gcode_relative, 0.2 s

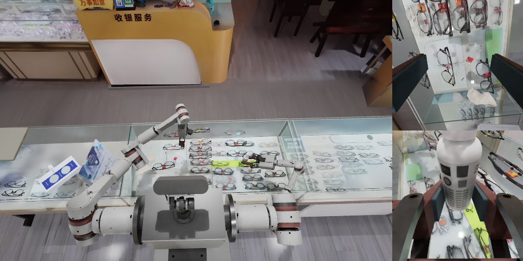R 427 -349 47, 32 82 -47, 93 -37 0, 31. L 502 26 178, 0 0 -100, -99 14 0, 77. Camera -165 -45 1338, 54 0 -84, -2 -100 -1

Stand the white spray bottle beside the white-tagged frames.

T1 G91 G1 X0.2 Y-0.4 Z-4.8 A0.0 B0.0 C0.0 S0.0
T2 G91 G1 X0.0 Y0.0 Z0.0 A0.0 B0.0 C0.0 S78.0
